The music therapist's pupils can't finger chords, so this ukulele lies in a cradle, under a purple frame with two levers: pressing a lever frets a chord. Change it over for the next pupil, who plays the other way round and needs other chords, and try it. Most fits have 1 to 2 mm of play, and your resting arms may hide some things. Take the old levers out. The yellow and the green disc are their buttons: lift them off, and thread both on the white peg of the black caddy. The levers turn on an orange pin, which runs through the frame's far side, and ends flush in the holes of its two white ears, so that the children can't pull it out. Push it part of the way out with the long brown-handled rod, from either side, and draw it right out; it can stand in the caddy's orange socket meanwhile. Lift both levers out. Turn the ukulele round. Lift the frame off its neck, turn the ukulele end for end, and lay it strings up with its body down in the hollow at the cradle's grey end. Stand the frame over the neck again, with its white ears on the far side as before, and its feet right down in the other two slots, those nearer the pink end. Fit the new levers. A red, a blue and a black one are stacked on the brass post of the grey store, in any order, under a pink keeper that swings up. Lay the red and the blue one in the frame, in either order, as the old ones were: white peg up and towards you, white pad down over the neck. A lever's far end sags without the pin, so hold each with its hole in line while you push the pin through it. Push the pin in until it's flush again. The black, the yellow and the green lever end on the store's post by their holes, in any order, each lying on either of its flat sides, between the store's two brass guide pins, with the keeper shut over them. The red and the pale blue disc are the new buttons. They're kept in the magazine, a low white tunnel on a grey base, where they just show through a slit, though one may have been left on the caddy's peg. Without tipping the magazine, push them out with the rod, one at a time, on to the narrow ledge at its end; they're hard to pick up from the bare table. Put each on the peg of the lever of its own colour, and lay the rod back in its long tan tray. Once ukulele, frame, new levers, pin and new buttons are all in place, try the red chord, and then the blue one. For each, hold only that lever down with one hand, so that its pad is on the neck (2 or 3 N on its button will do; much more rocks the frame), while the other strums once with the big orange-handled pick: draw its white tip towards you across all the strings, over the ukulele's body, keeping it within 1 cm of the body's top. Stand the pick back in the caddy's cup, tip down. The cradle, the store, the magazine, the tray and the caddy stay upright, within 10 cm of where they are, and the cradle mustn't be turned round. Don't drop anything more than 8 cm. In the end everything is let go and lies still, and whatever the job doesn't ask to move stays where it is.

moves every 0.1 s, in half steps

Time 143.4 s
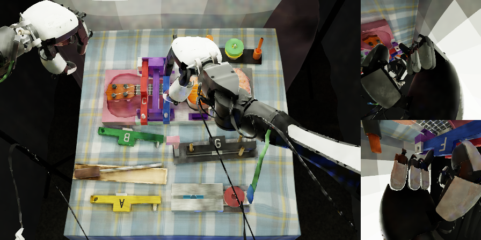C570 R490694343419558493499488401041 L440686355545587479543500590026

R504494500500500500507
R507490500500500500506
R518468492502498503505
R527444482504496507505
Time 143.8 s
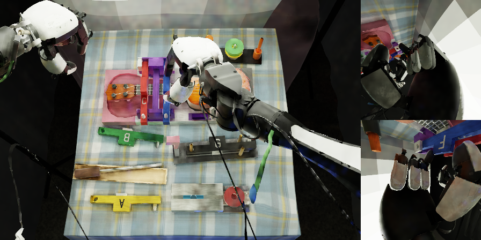C570 R490693342418557492500487401043 L440686355545587479543500590026

R512436442515486517500
R492440403523478528500
R476450368527468530500
R476458361526468529500
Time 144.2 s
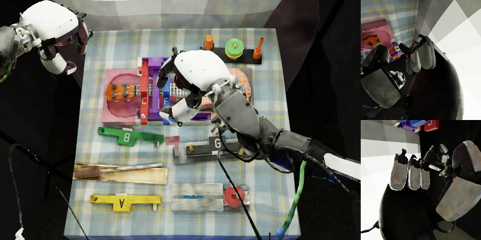C570 R487679325409539487516505401043 L440686355545587479543500590026

R478474371533456513500
R481490388542448501500
R485510419546446484500
R489524442548446474500
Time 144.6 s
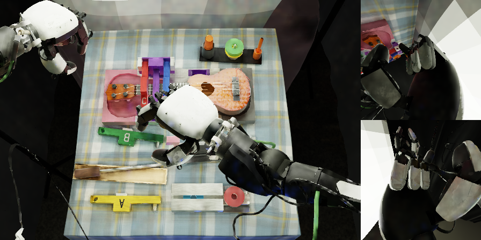C570 R482677304418546467550531419043 L440686355545587479543500590026

R489532458547446470500
R490538471548448467500
R488540475549452464500
R483540475550452463500
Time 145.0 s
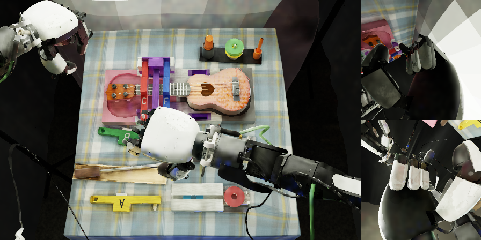C570 R481685296446575462581536454043 L440686355545587479543500590026

R477536469550454463500
R474538467555458463500
R465540456557466462500
R457540442559472463500
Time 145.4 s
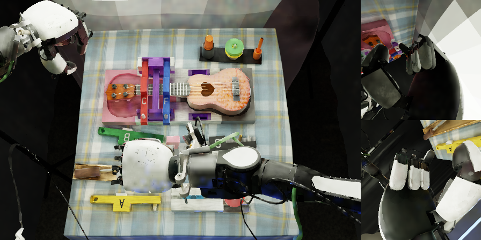C570 R477693292477596487597521488043 L440686355545587479543500590026

R447538425564486467500
R439540415566500470500
R434540407567508477500
R432542401566514478500
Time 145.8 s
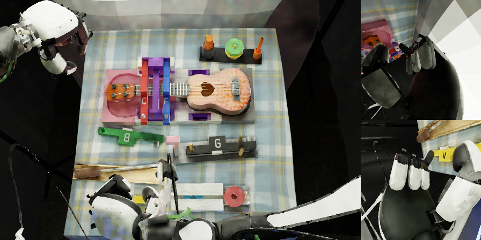C570 R469700282498595532600504492043 L440686355545587479543500590026

R445546421549512485500
R455550443532508491500
R473536470511504496500
R491516493
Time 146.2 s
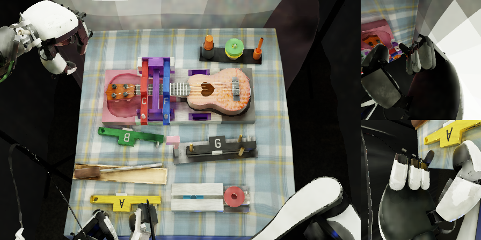C570 R462708272505588548599500489043 L440686355545587479543500590026

R498498504
R499498503
hold
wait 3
R501512509
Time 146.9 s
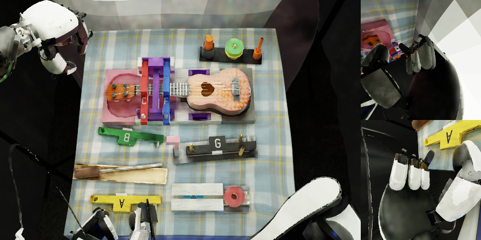C570 R462708273506587549599500488043 L440686355545587479543500590026

R502524515503498501500
R503530517
R505534513
R504524511
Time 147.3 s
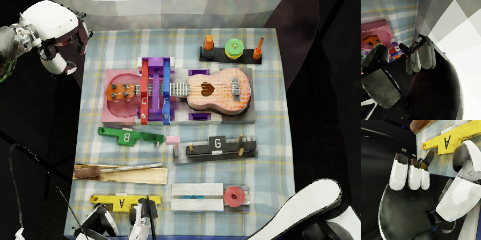C570 R462712276504586551599501489043 L440686355545587479543500590026

R504512507
R501506502499500498460
R502506499497498499460
R502504499497498499468
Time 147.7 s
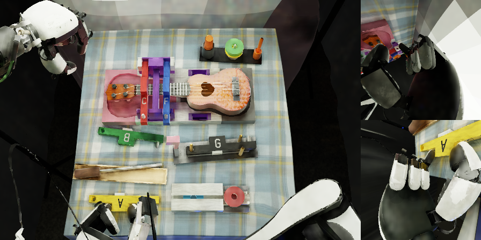C570 R462713277504586551599501490034 L440686355545587479543500590026

R502504499498500501470
R502504499500500500470
R502504499499500498470
R502504499
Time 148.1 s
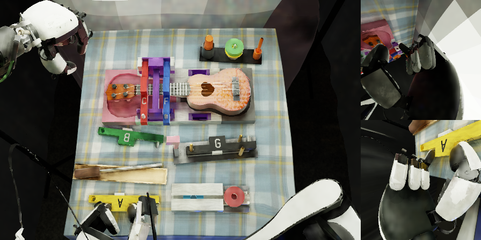C570 R462713277504586551600501490034 L440686355545587479543500590026

hold
hold
hold
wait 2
R503480501 L510496478513514506520
